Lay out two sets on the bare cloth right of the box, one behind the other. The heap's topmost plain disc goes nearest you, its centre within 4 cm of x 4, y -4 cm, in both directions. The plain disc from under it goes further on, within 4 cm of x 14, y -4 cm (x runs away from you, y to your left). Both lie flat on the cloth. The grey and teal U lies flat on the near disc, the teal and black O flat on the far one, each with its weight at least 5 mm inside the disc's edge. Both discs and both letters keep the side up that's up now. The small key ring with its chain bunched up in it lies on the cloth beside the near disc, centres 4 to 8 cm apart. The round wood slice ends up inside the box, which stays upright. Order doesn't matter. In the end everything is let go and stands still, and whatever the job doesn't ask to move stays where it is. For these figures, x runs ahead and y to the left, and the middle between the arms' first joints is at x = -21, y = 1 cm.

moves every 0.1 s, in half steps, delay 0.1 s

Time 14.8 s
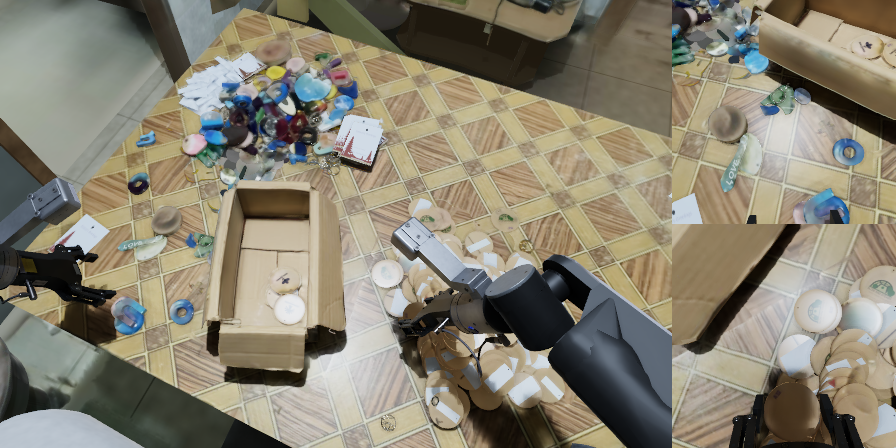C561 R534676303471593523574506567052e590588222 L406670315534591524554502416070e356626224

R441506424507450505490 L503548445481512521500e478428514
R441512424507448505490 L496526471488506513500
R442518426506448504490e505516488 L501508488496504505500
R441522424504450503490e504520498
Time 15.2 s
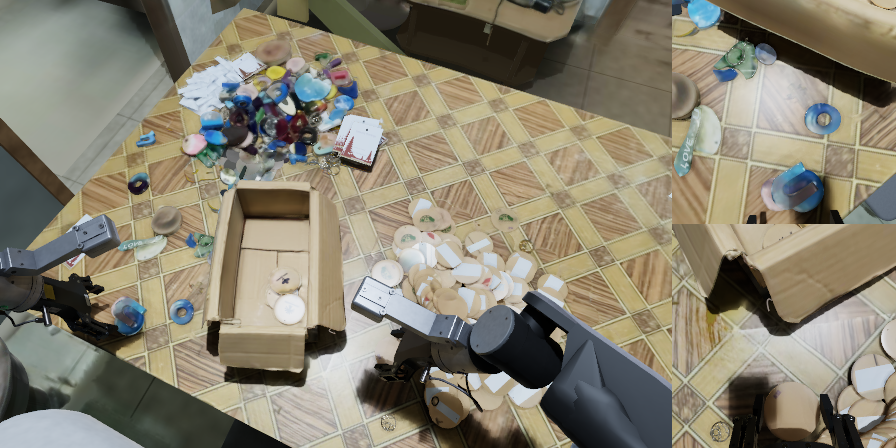C561 R522678289461591516544503590052e591588218 L406678306524596513548499412070e352615226

R437524424503450505490
R442530431505452504490 Le497484499
R448538434504456503490 Le497482499
R468542456498474501490
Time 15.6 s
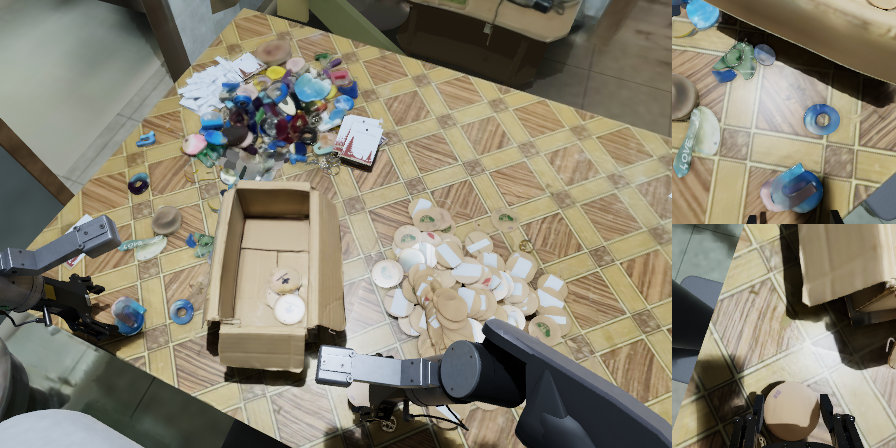C561 R510683275455589505510499600052e592591219 L406678306524596513548499412070e352614226

R486546478498490501490
R497530495500498500514e501524506
R500512496497500499511e502516499
R498500501498502501509
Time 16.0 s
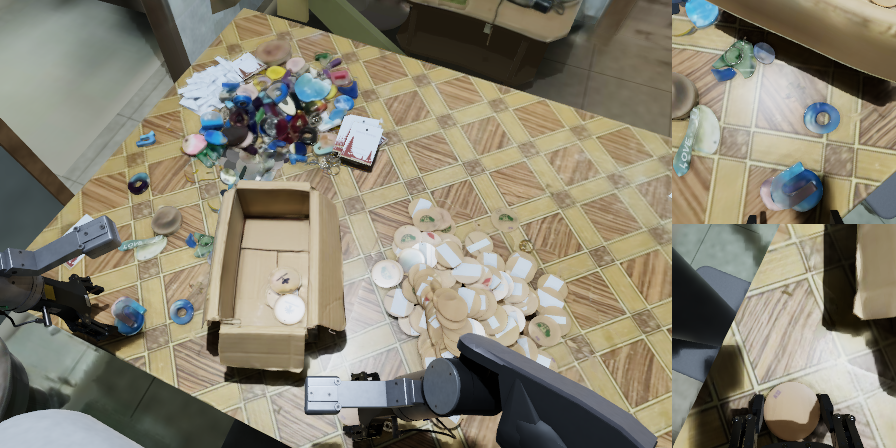C561 R507689271455589501501500600057e591593223 L406678306524596512548499412070e352613226

hold
hold
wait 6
L505512502
L513522503503500501500
